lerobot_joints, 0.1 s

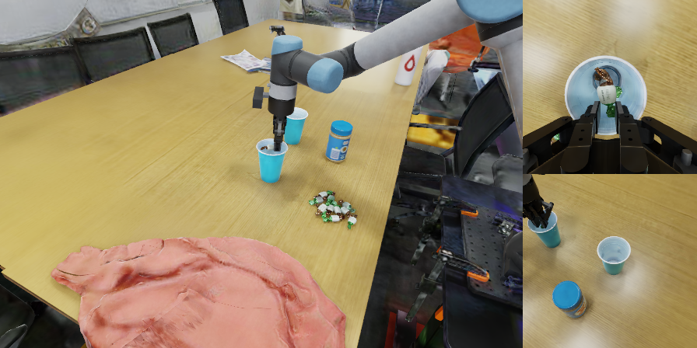R joints -192 -53 90 -127 -90 -44, 686 -11 131, 1 0 -100, 53 -85 1, 17. Camera 258 705 628, 45 -67 -59, -81 -58 4
{"j1.pos": -192.2, "j2.pos": -53.3, "j3.pos": 89.5, "j4.pos": -126.8, "j5.pos": -89.9, "j6.pos": -44.3, "grip.pos": 20}

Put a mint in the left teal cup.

{"j1.pos": -192.2, "j2.pos": -52.7, "j3.pos": 89.8, "j4.pos": -127.2, "j5.pos": -89.9, "j6.pos": -44.3, "grip.pos": 36}
